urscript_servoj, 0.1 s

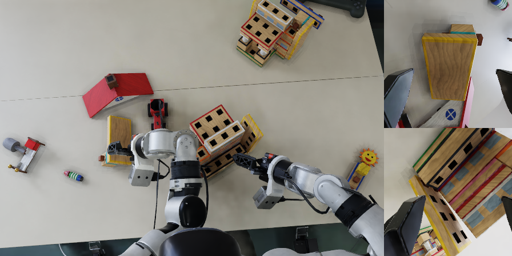R joints -39 -102 48 -29 -33 -25 14, 255 -135 116, 47 52 -71, 3 80 60, 75. L joints -76 -32 54 33 -29 -86 63, 307 160 75, 15 57 -81, 3 81 58, 82. Camera 69 12 950, 31 -2 -95, -8 -100 0
servoj([-0.6765, -1.7720, 0.8329, -0.5001, -0.5790, -0.4305, 0.2376]) # right
rq_move(24) # right
servoj([-1.3183, -0.5561, 0.9503, 0.5732, -0.5094, -1.4954, 1.1011]) # left
rq_move(5) # left

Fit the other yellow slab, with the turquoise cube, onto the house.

rq_move(23) # right
servoj([-1.3026, -0.5496, 0.8393, 0.6082, -0.6205, -1.5269, 1.0263]) # left
rq_move(1) # left
